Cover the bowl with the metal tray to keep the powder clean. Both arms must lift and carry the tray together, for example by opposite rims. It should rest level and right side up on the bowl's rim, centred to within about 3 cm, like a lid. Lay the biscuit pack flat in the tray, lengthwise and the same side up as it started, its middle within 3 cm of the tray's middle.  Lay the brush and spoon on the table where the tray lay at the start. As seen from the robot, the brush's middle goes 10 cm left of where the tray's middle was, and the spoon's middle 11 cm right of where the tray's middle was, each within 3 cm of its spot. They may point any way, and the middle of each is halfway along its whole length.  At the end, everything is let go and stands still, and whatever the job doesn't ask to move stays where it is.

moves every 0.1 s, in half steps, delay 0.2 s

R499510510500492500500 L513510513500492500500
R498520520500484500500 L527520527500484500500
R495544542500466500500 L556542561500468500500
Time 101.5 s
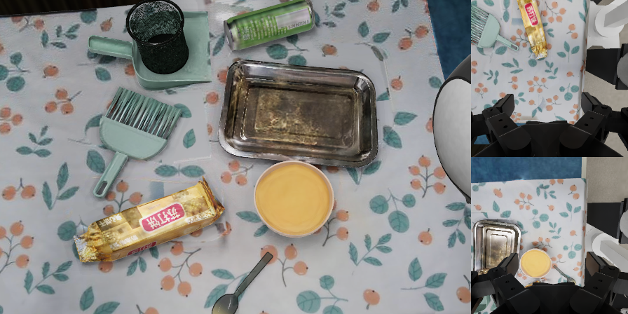C567 R560642311499600500508500400085e569560194 L433646299502600499513499401085e445559184

R493564560500452500500 L583564588500454500500
R491586578498438498460 L602582610498442502460
R492600586498430498460 L613594623494436501460
R494606594496426496460 L616596630494434499460
R493606598496424496469 L618598634494434497469
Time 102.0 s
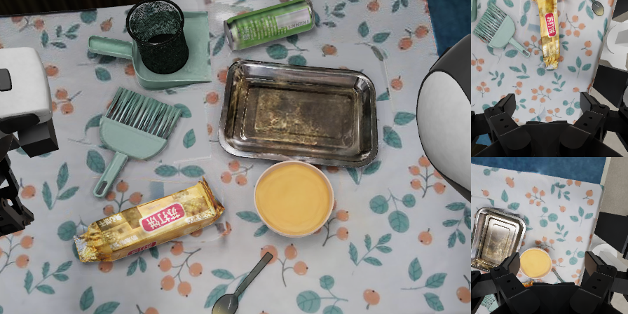C567 R559651320498600502535503406073e570556204 L445654311500600502538501407073e446555196

R493602602498424496478 L616598636496432496478
R492602604498424496487 L613598637496430496488
R494602604498422496500 L611598637496430498500
R494604604498422496500 L609598639496432500500
R494604604498422496500 L611598639498432500500
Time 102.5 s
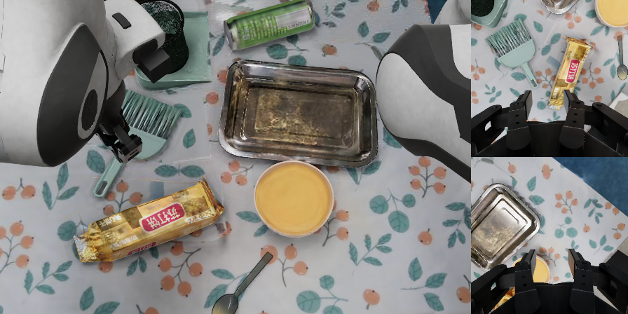C567 R557669335498600501574502432042e569552229 L466670332500600501571500430042e447553227

R490606606498424498500 L615600640498432498500
R489608601498426500500 L617602638500432498500
R489610599498430500500 L618602636500432498500
R490614585498442500500 L603612622500440500500
R492616572498454500500 L586620610500448500500
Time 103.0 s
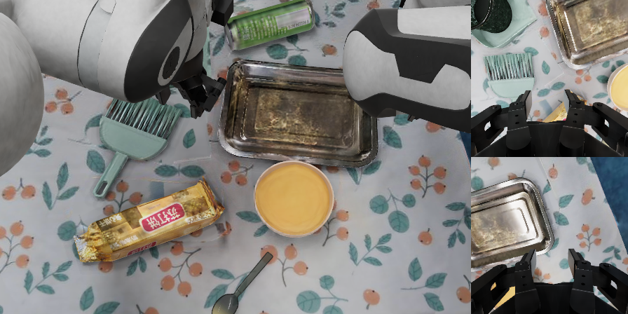C567 R556686351500600501596500474042e563556254 L486684353500600500593500464042e448562256

R490602549498470500500 L557616581500464500500
R492588531500482500500 L534606558500478500500
R496556520500490502500 L516574538502488500500
R496530514 L505542527504492502500
R499512512 L504518521504494502500
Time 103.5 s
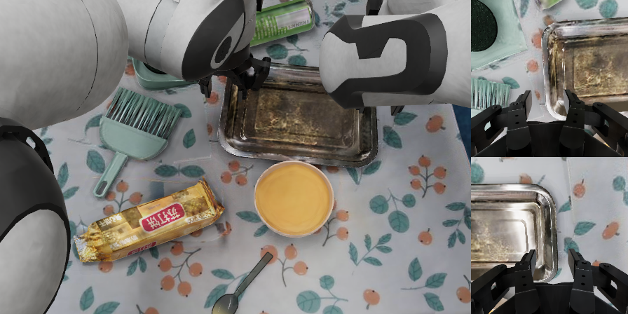C567 R555703359501600499600499493042e559563270 L497703364501600498599499485042e452575274

R499502510 L504504517504496502500
R497502508 L505502513
R498504504 L503506508
R498506502 L502508504
R498506502 L502508502
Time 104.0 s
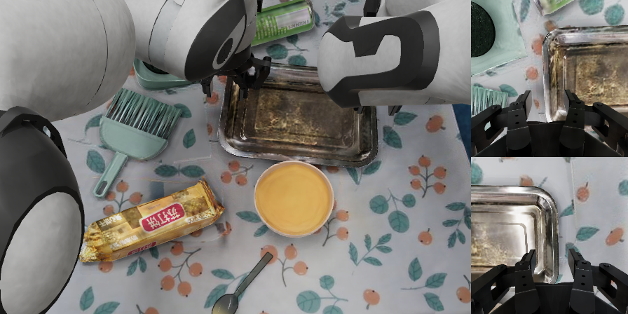C567 R555704360500600499600500494042e559564273 L497704366500600499599500486042e453578277

R500506500 L502508502
L500504504
hold
hold
hold
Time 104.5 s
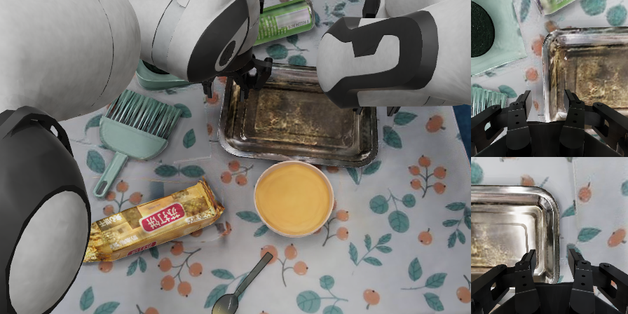C567 R555705360500600499600500494042e559565273 L497705367499600499599500487042e454578277

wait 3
R502520500 L502520496
R504542500 L505542494
R504560502 L505560492500498500500
R504574500500498498500 L503572492
R502556502 L503556494
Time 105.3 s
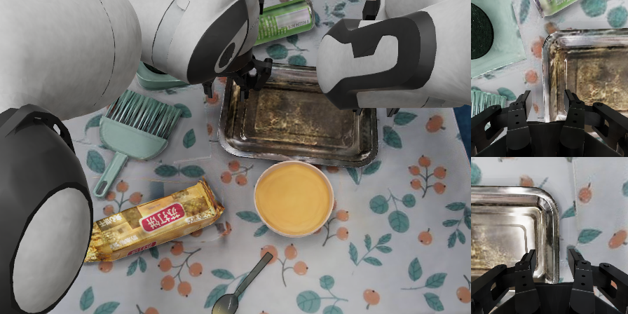C567 R556708360499600500600500494042e558566275 L497708367500600500599500487042e454580278

R500536504 L500534496
R497514506 L500512500
R497500506 L500498504
R497496506 L500494504
R500496502 L500494502
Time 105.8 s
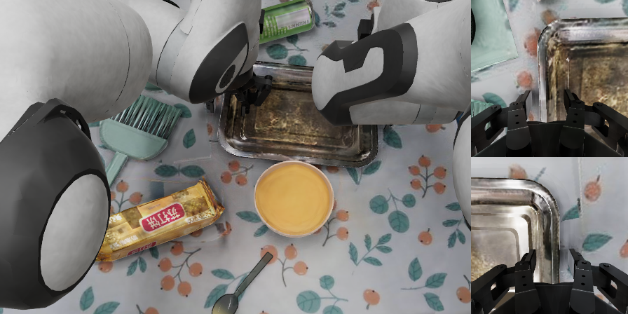C567 R556715360501600500600499495042e557570280 L498716366500600499599500487042e455583281

hold
hold
L498498498
L498498498
L496498498
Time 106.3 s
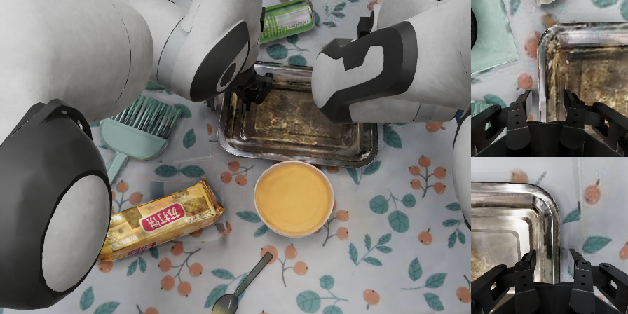C567 R556715361500600500600500495042e557570280 L498715366500600500599500488042e455583281

L498498498
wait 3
R498500498500500500460 L498498498500500500460
R498500498500500500460 L498498498500500500460
R500500498500500500462 L498498498500500500461
R500500498500500500471 L498500498500500500470
R502500498500500500478 L498500498500500500479
R500500498500500500478 L498500498500500500479
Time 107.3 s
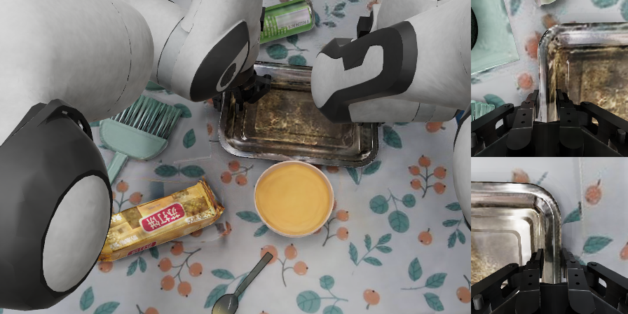C567 R556715361500600500600500495022e558569279 L498715366500600500599500488021e455583281

R500478498500500500478 L498478498500500500479
R500456498 L498456498
R501420492 L497420494
R500390484498502500490 L497390490498504500490
R498380447498510500490 L497382470498512500490
R496380413498518498490 L499386452496520498490
R491412366496530496490 L498420427496530498490
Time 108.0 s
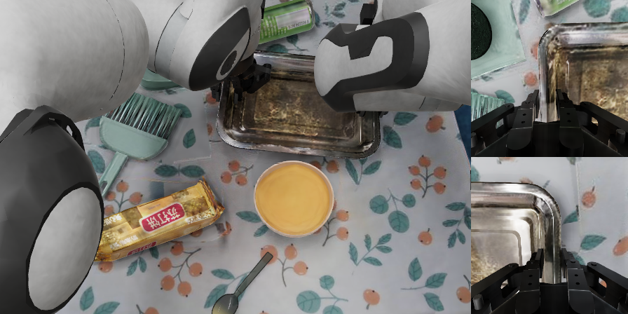C567 R555705362498600501600502494022e559565272 L497704367498600502599502487021e454578276

R484444335496538496490 L496454411494538495490
R478472314496542496490 L497480399494542497490
R475486310498544496490 L499494397494544495490
R474490316500544496490 L503498402496546496490
R471490324502544496490 L504498408498546496490
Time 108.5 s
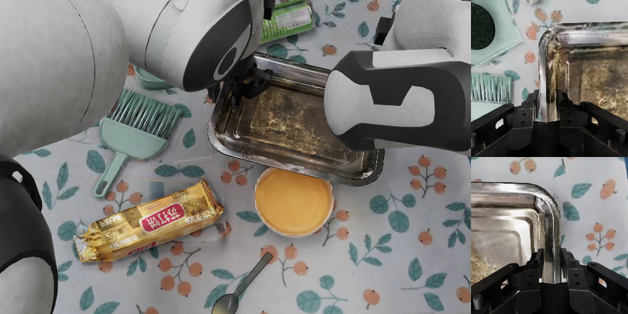C567 R552695337499600499597501474022e563555252 L497694354498600500594502467021e452568266

R471498346504540498490 L505504418500540496490
R473508366504534498490 L506512430503536494490
R482514411504524496490 L503520452503524494490
R488518448504514496490 L501524474501516494490
R494520479504508496490 L501524492500508496490
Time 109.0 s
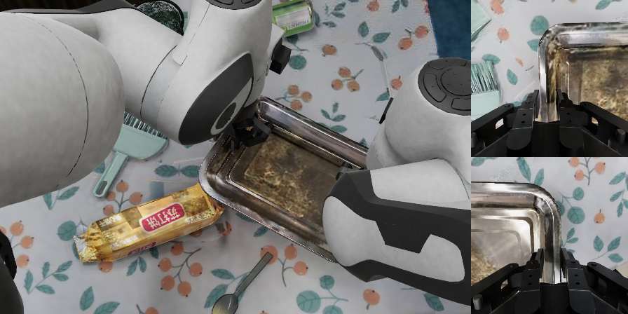C567 R548697310499600498588500453022e566552234 L498697340498600499585501447021e452564259

R496520496502506498490 L500524504500506496490
R498514500 L501518508502506496490
R498512502 L501516510502506496490
R498508504 L501514512502504496490
R498506504 L501512512
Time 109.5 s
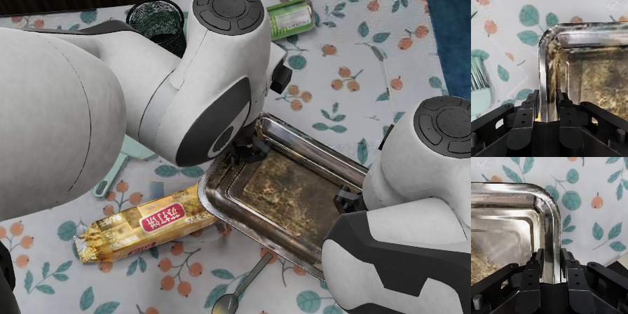C567 R547699307499600500587501451022e566552232 L498699337499600499584501445021e452563259

R496506504 L501510512
R496506504 L501510512
R498504504 L501510512
R500504504 L501508510
R500502504 L501504508
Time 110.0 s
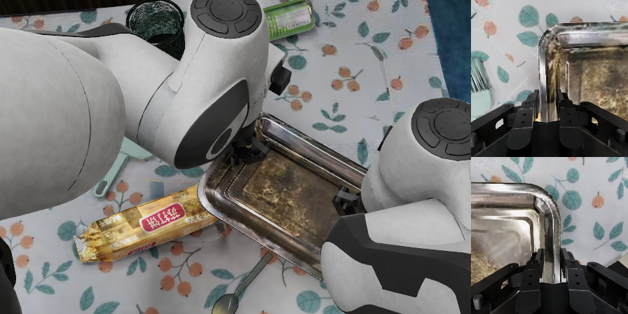C567 R547700307499600500587501450022e566552233 L498700338499600500583500444021e452564259

R502500504 L501500506
R502498504 L501498506
L502498504
L502498502
hold
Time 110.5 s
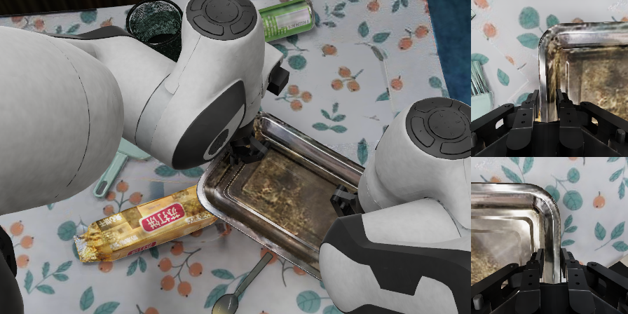C567 R546700308500600500586500449022e566552235 L498701339500600501583500444021e452564260

hold
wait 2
R500500496500498500520 L500500498498500502521
R500500496500498500520 L500500498498500502521
R500500498500498500520 L500500500498500502521
R500500500502498500513 L500500498498500500514
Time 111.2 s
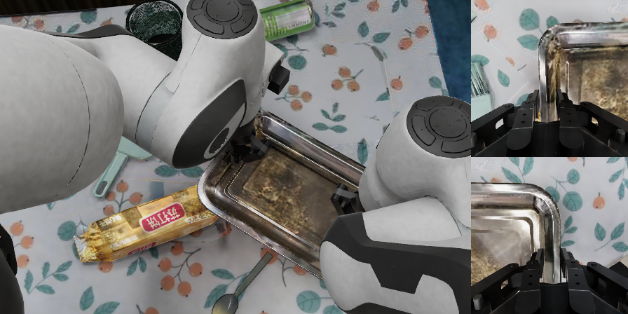C567 R547700307500600499586500449029e566552234 L498701339500600501583500444028e451564260

R500472502502498500505 L503476494498500500505
R500446502 L503450492
R472418495502502500500 L481430492498498500500
R445398490504506500500 L457416491498496500500
R398416475506512501500 L417444489498492500500
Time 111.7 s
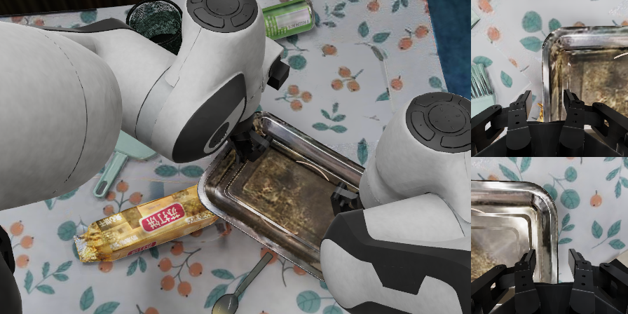C567 R547697307501600497586498449042e567552231 L497698340500600500583500444042e451563259

R362442458506514503500 L389476486500488500500
R337472446506518503488 L369512479498486500500
R332490441502518502488 L364534475498486498500
R345520446500518502491 L369540479500486496500
R358542456500518504500 L375540484503486494500
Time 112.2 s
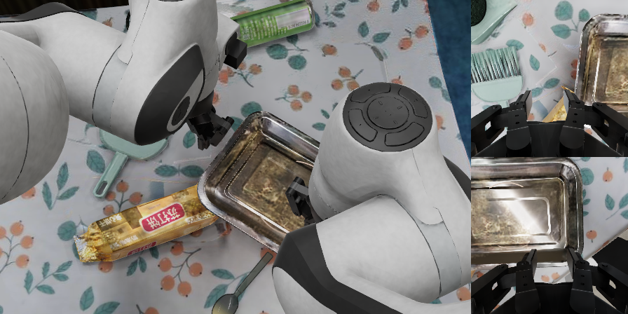C567 R525687301501600501582499443031e567552221 L478694341498600498587501451042e447560255

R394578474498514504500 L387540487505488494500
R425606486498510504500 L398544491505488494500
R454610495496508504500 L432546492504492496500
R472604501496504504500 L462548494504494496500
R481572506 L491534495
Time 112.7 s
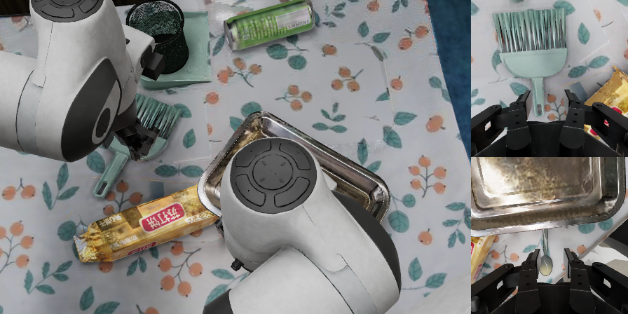C567 R508697294502600501577500437030e560552230 L455702340498600498591501459042e442561256

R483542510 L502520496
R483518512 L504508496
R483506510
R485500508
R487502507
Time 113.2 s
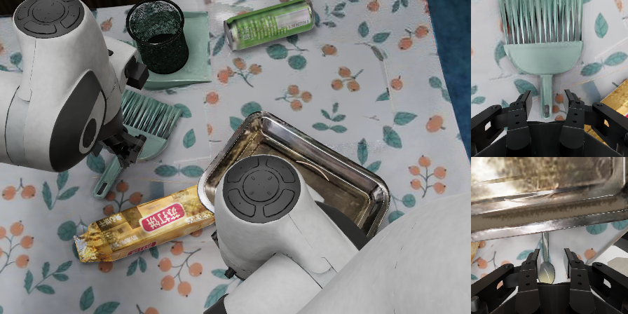C567 R507706294502600498577498436030e553554242 L453706340499600498592500460042e440563259

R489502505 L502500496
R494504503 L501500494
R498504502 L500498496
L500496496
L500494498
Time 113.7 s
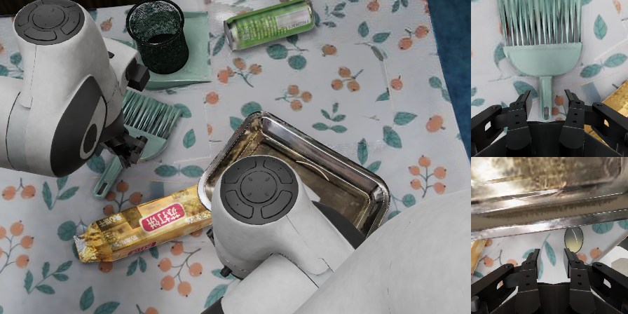C567 R506706295500600500577500436030e553554243 L454707340500600500592500460042e440562259

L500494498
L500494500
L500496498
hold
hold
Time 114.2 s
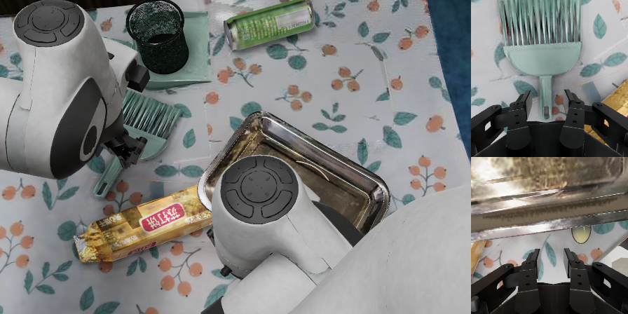C567 R506706295500600500577500436030e552554243 L454706340499600500591501459042e441562258

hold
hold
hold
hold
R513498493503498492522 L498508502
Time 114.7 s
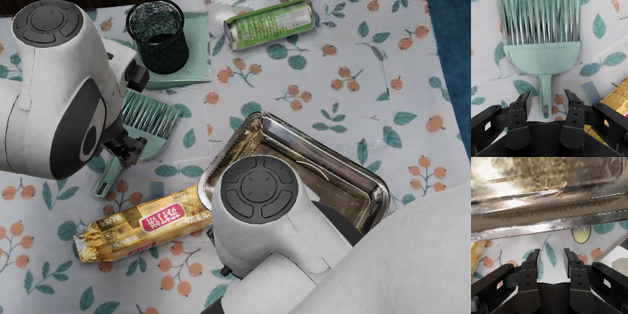C567 R506706295500600500577500436030e552554243 L454706340500600500591500460042e441562258

R528498487504498486522 L498516502
R547498477510496481519 L496528504
R564498469516496480510 L495540506
R570502468524496481500 L495548508
R570504472530498485500 L497554510
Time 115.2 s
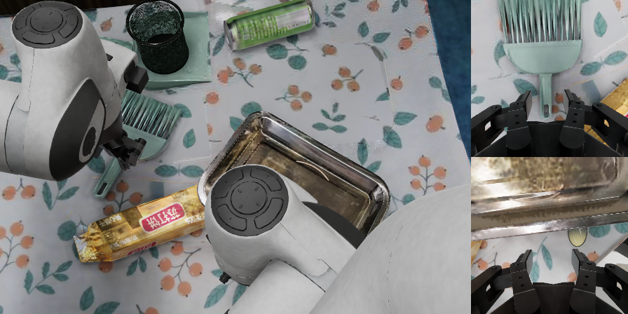C567 R509707293507600504579497439052e553554243 L453707339500600500592500460042e441563259

R552512484525500491500 L499554512
R539520494517502496500 L499550512
R524524505508502499500 L498538514
R511530509 L500526516
R503536510 L500518518
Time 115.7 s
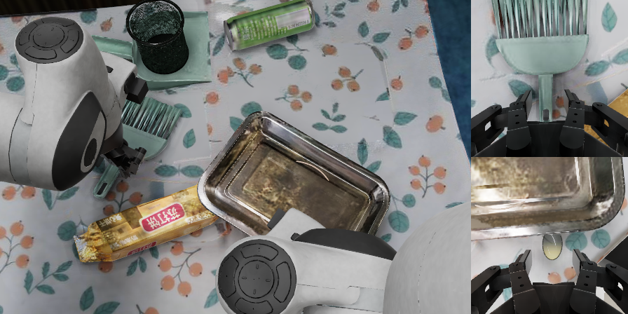C567 R518710290514597518580499441052e554554244 L453713338500600499592499460042e440565263

R499538512 L500514518
R497530512 L500514518
R499522510 L500514518
R499512510 L500514516
R501506508 L501512512
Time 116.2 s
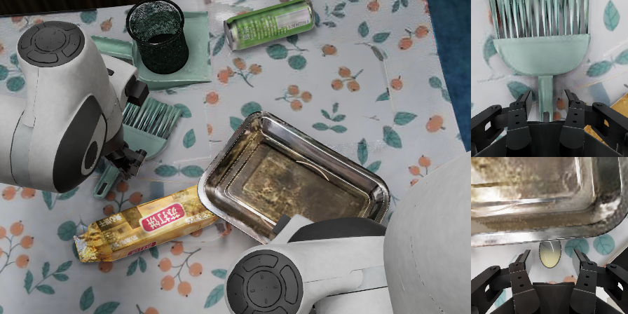C567 R519715291514597518581500441052e554555251 L453714339500600500591500459042e440566264

R503502508 L501508506
R503502508
R503502506
R502502504 L500496498
L500494498
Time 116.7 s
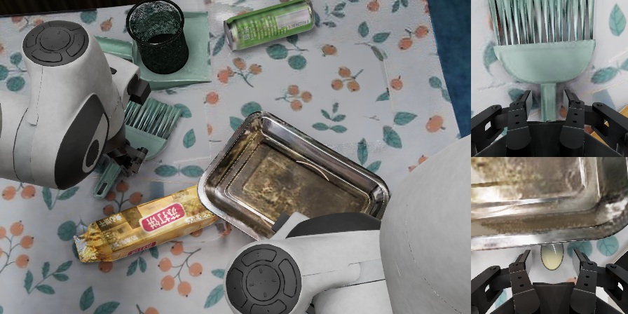C567 R518715292514597518580500440052e553556253 L453716340500600500591500459042e440567266

L500494498
L500494498
L500494498
L500494498
L500496498
L500496498
R500500500500500500460 L500494496500500500460
R502500500500500500460 L500492496500500500460
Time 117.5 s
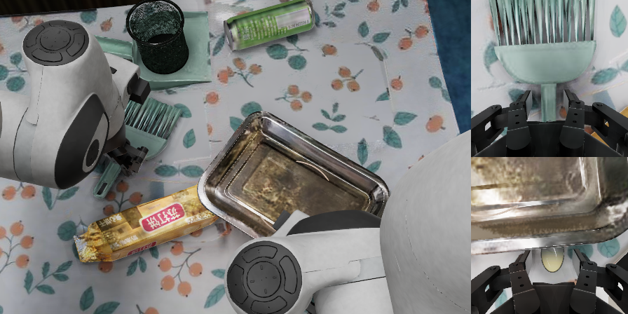C567 R518716292514598517580500440052e553556254 L453716341500600500592500460042e440567266

R502500500500500500460 L500494496500500500461
R502500500500500500460 L501496494498500500470
R500500500500500500469 L501498492498500500480
R502500500500500500473 L501500492498500500481
R495484493500506500473 L500488480498510500481
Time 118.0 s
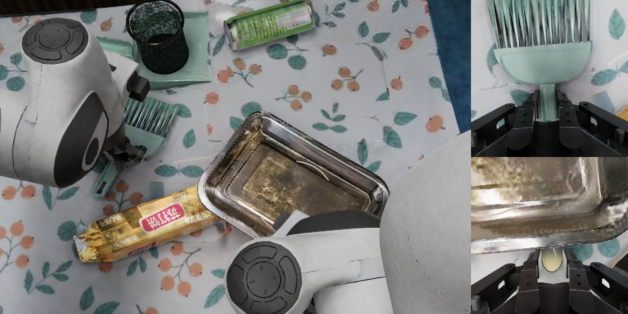C567 R519716292514598518580500440027e553556254 L453715341500600501592501460019e440567265

R487468487498510502473 L500478468498520500481
R478462481490526501490 L498472460498536500490
R476460481484536500490 L495468455498548500490
R478462481480546498490 L492470461498554500490
R478468481476552495490 L494476467498558500490
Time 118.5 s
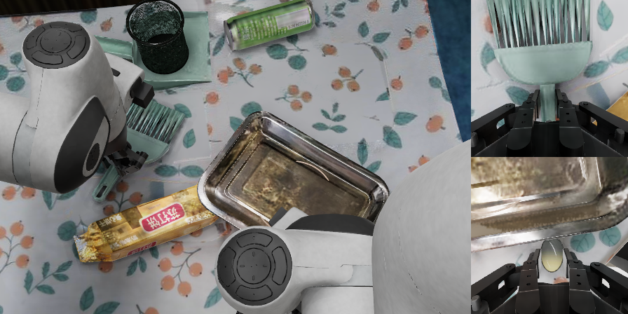C567 R515713291514598511572497430027e552556251 L454713338500600501586500449019e440565263

R472472485479554494490 L498482484498558500490
R463478488481554494490 L504486496498560500490
R457482487483554492490 L502492500498544502490
R451486485485556492490 L500496500496528502490
R446490482485558490490 L496498500496516502490
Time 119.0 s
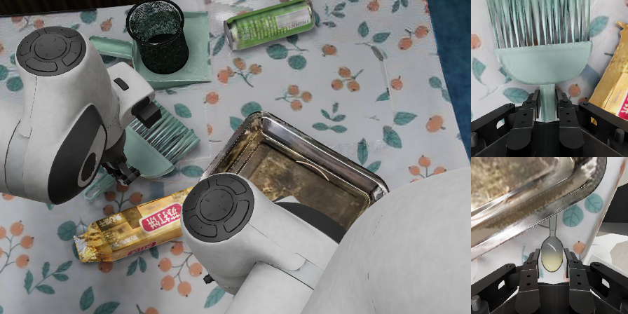C567 R510709289518598494543486411027e551555247 L455710335500600502566501425019e440562259

R440494479487558489490 L494498499496510500490
R444496482489552489490 L492498501496508500490
R448498482489544491490 L492498501496506500490
R464500484491530495490 L494498503
R477500485492518497490 L498498504
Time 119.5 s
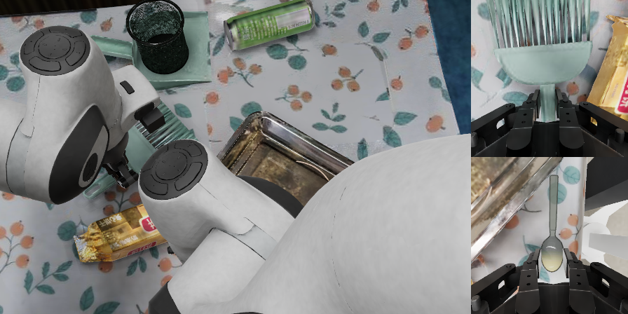C567 R502707288521596483511481403027e548556250 L455710335500600500561500421019e439562259

R487500487494510499490
R491500487494506501490
R491498487494504501490
R491498487496504502490
R493498489
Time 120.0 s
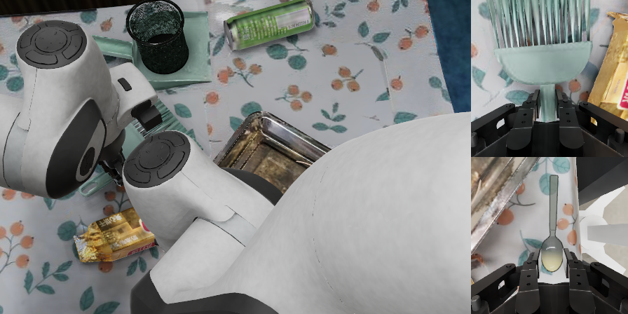C567 R500707288521596480504479402027e547557253 L454709335500600500560500420019e439562258

R495498493
hold
hold
hold
R504500502
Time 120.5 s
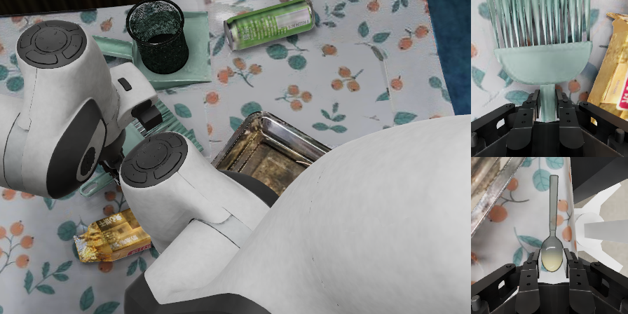C567 R498707286520596479503478403027e547557252 L454709335500600500561500420019e439562258

R504500502
hold
hold
hold
hold
R503478494 L504502502500504500490
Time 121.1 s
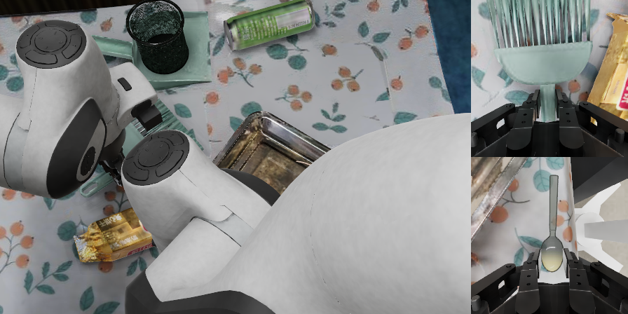C567 R499707286520596478502478403027e547557252 L454709335500600500561500420019e439562259

R503454490504498500490 L505500507500508500490
R511414495510498499490 L509500513502514500490
R518378500518498498490 L514500520502520500490
R543382543522498498490 L521500529500526500490
R568400580522498498490 L524500537500532500490
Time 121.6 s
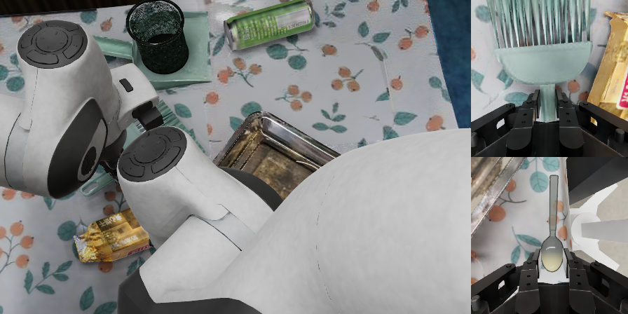C567 R498700285520595478503477403027e549555247 L455709336500600500556500417019e439563259

R588438614520498498490 L533502546500536502490
R599472638514498498490 L536504552500540502490
R602494648512498497490 L546504559500542502490
R592504653510498499490 L553506564500542502490
R579508658510498499490 L561506565500542502490
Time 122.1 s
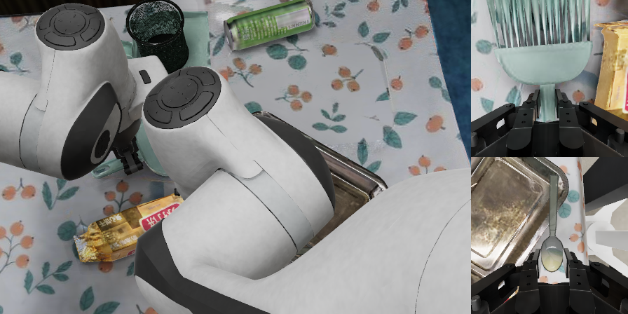C567 R511687304521597489504488401027e555553237 L461709342501600500537499407019e439565263

R571512659510498499490 L565506564502542502490
R569514661508496499490 L568506562502540504490
R568516663508496499490 L570506558502538504490
R567520660508496499490 L570506554500536504490
R567524660510496499490 L571506552500534502490
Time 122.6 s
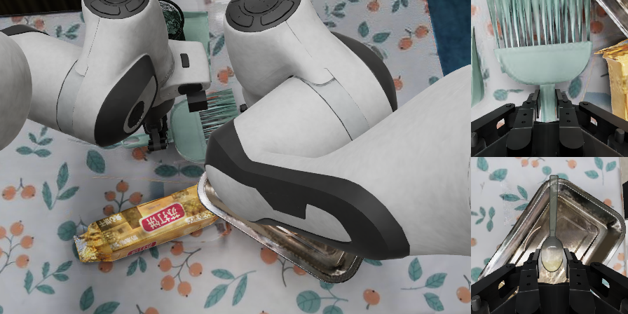C567 R527686331522597494504493400027e557555249 L474709351501600500513500401019e441570269

R560540650510496499490 L569508548500532502490
R555554639508498499490 L565508546502532504490
R545576618508498499490 L560512541502528504490
R537592601506498499490 L554514536502524504490
R524604575506496499490 L539518531502518504490
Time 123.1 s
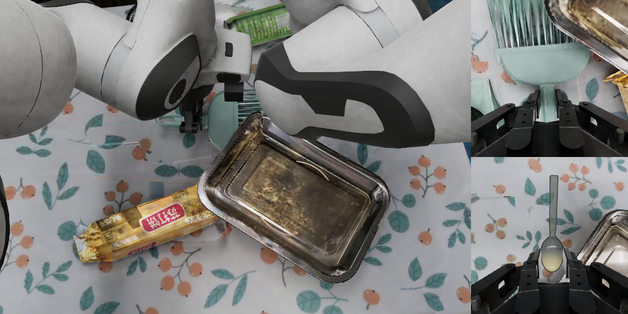C567 R540691355522598498504497400027e559561265 L487709358501600499493499400019e444575275

R514608558504496498490 L525520525502512504490
R505600541506498497490 L512522521502508504490
R501588530506500497490 L504520519502506504490
R497566524506500497490 L498518516502504504490
R496548520506500497490 L496514514
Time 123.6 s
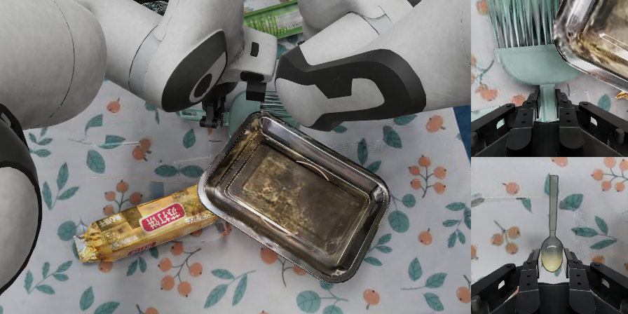C567 R544709363521598498506497400027e560569279 L494712360502600499486499401019e446579279

R498526520506500497490 L494510513
R498512520508500497490 L494506513504502504490
R500504518508502497490 L494502513504502504490
R500502516508502497490 L495500511504502504490
R500504514508502497490 L495500511504502504490
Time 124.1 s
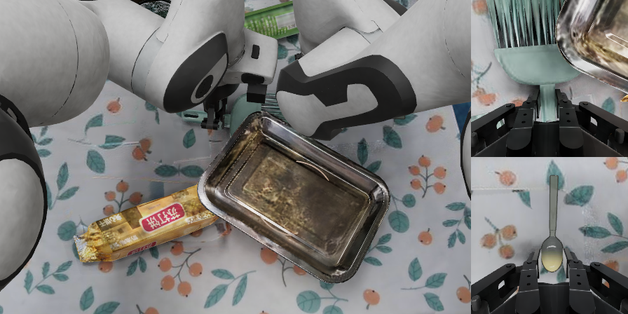C567 R543714363521598498506497400027e559573284 L494714360502600498486498401019e446581280

R500504514506500497490 L493500511504502504490
R499504510506500497490 L495500509
R497504506 L497502508
R498504504 L500502504
hold
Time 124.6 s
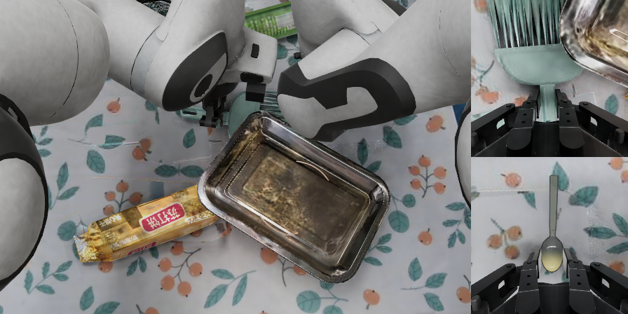C567 R543714365522597501506500400027e559573284 L493714362501600499484499401019e447581280

hold
hold
hold
hold
hold
